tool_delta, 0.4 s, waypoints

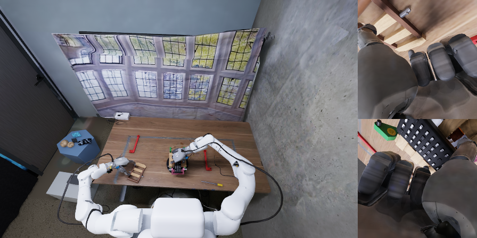R 10 1134 530, -1 96 30, 100 0 2, 72, tips -63 -128 234, -59 -213 234, -23 -147 130, -4 -151 127, 16 -156 123. L -377 1239 501, 24 97 -10, 33 2 94, 75, tips -78 124 224, -79 214 224, -30 149 127, -9 149 125, 11 154 120. Camera 1293, 1 76 65, 100 -1 0

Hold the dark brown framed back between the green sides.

R500500500500500500502i500500500r500500500 L501502513500500500502t500500500i500499500
